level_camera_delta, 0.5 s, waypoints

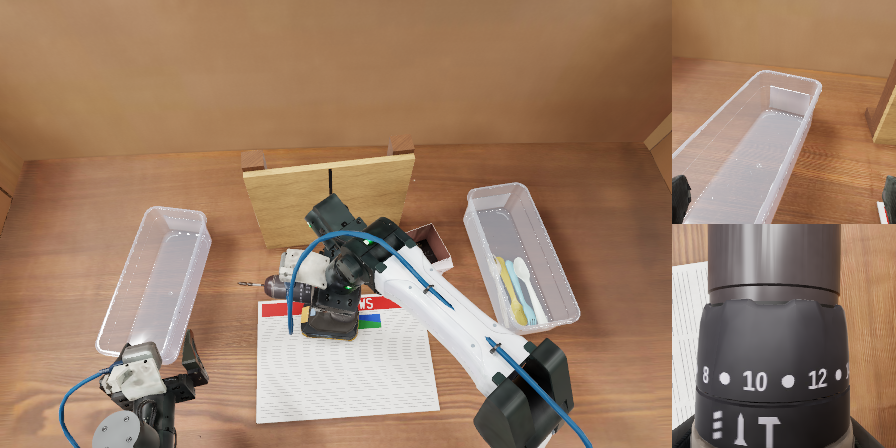R -29 754 267, -36 93 4, 11 0 99, 53. L -289 725 171, -20 24 95, 98 -3 22, 94. Camera 933, -1 88 47, 100 1 0

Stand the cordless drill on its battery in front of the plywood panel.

R495467499505499508460 L500500500500500500501
